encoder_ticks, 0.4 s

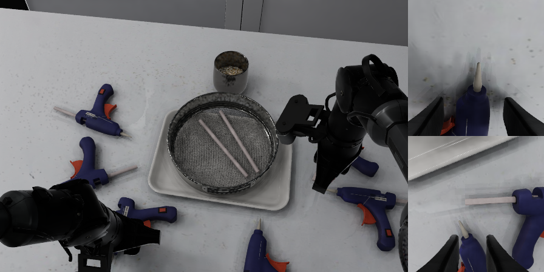R joints 15 122 -93 2 62 -56, 419 -193 77, 9 -7 -99, 94 -34 11, 20. L joints -38 99 -43 15 30 118, 248 145 18, 22 2 -97, -7 100 1, 53. Camera 4 -47 718, 56 10 -82, 17 -98 0
2220,3433,987,2074,2759,1409,20,1613,3172,1564,2216,2387,3385,53

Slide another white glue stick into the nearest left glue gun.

2362,3505,790,2088,2755,1883,20,1612,3181,1570,2237,2366,3378,10
